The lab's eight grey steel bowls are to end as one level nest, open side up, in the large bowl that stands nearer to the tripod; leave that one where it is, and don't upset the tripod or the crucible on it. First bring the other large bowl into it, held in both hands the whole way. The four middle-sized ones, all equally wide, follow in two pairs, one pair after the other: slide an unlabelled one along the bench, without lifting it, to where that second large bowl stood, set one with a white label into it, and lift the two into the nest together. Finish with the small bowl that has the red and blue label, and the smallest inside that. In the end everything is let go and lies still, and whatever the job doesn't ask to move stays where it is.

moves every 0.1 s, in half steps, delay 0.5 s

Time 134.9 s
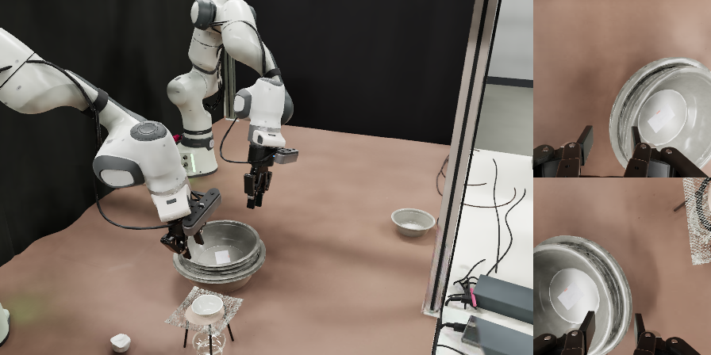C525 R455669511517595525446530421044e343546483 L492674572487595472460468414045e465558690

R496476422503526496500 L582510538498476502500
R501478421503526496500 L580512538498476502500
R505480421503526494500 L581514536498476502500
R509484420503526494500 L581518534496476501500
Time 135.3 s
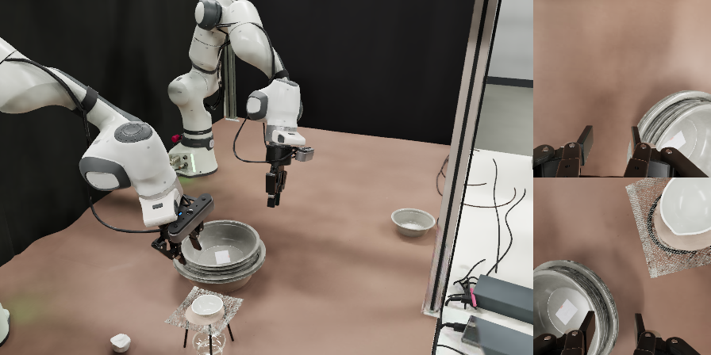C525 R454665498522595524437533430044e337545481 L506676578490594468472466410045e467558692

R511486419503528494500 L582520532496474501500
R515488419501528492500 L582522530496474501500
R521490419501530492500 L582522530498474502500
R525492419501530492500 L582520528497474504500
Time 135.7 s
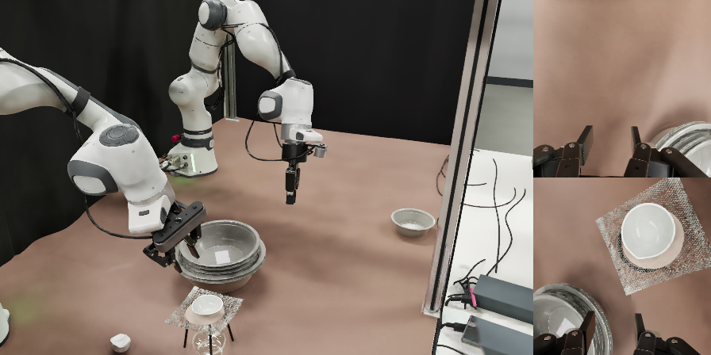C525 R455662485526594523428535440044e334545479 L521677585494593465485465408045e470559694

R530496418501530492500 L585520526495474503500
R536500417501528492500 L587518523495474503500
R542508418501528492500 L590518521495474503500
R546512417501530492500 L592520517495474503500
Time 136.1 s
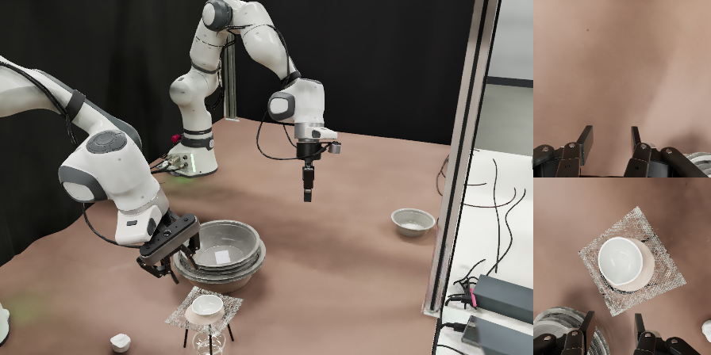C525 R455661474529593521421536450044e333544477 L532679590499593463494463407045e472559696

R552518418501530492500 L592520517495472503500
R552522416500530492500 L593522515495472503500
R554526417499530494500 L592522517495472503500
R556530417499528494500 L592522517493474503500
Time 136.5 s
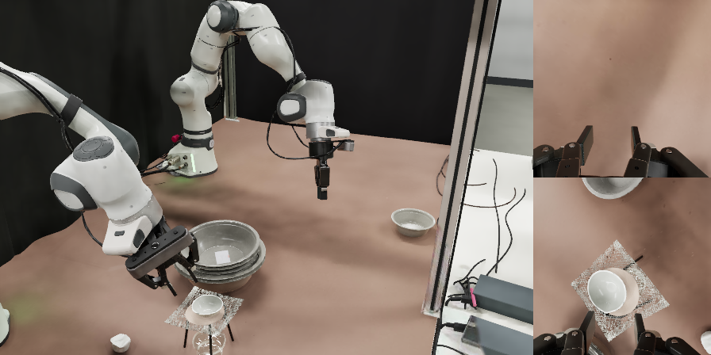C525 R457660462534592517416538461044e333545476 L544681597504592461505461408045e475561697

R556534419499528494500 L594522518493474503500
R558538419500528492500 L594522518494474501500
R558544421499526494500 L596524518496474501500
R558548421497524493500 L594524518496474501500
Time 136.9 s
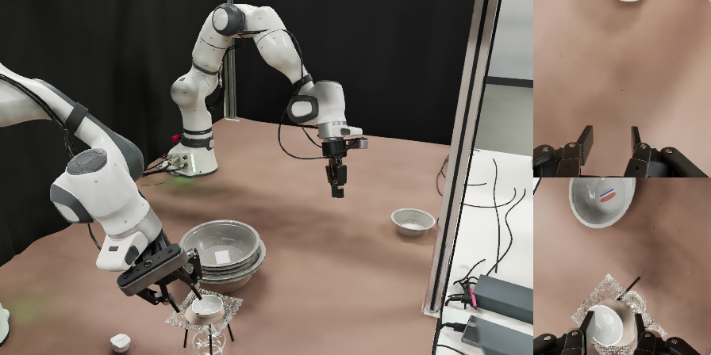C525 R460662451539591513413541474044e338545475 L557682603509591460517459410045e479563698

R558552421495522493500 L597524516495474503500
R557554423495520493500 L597524516496474501500
R557558425495520493500 L599526517494474501500
R556560431495518495500 L595526516494474501500
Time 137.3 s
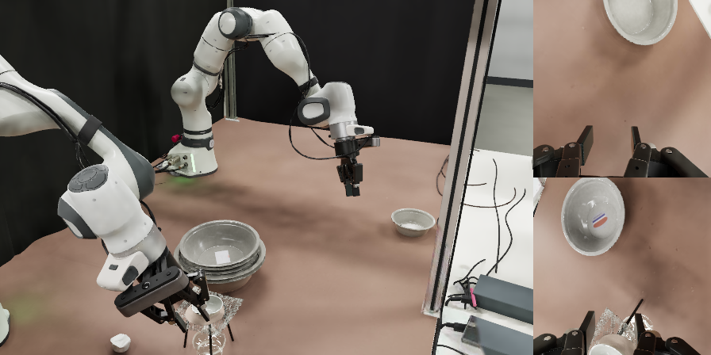C525 R465666441542590508410543487044e347547474 L570684609515590459528457414045e483566699

R549546446495512495500 L570524507496480501500
R548544452495510495500e565536478 L562524504498482502500
R545540456495510495500e557534476 L557520501498484502500
R541538457495510495500 L555518500498486502500
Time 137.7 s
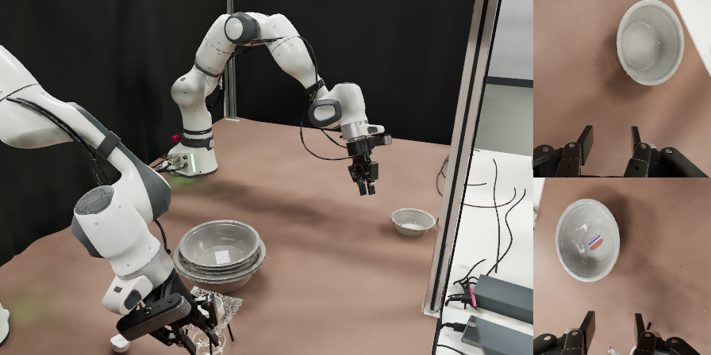C525 R471674431545589503410545500044e358550473 L585686615521589460539455420045e488571698

R536536460495510495500 L551518499498488502500
R530528471495508495500 L536518495498490502500
R529524475495506495500 L532520494500492502500
R527520477495504495500 L528518493500492502500
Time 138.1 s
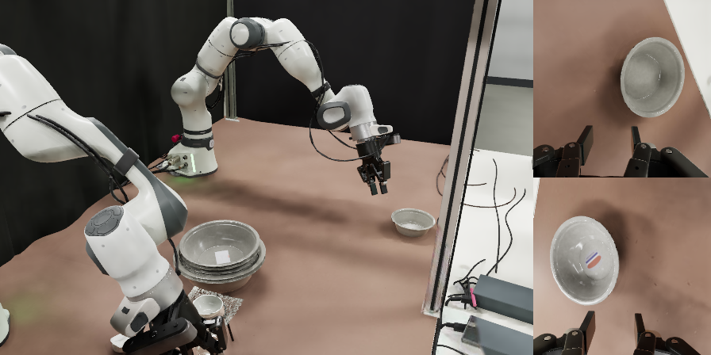C525 R475680426545589500411545505044e366554472 L593687619525588461546453424045e491574698

R525518476495504495500 L528518493500492500500
R523520474495504495500 L528518493500492500500
R523520474495504495500 L528518493500492500500
R523522474494504497500 L528518493500494502500
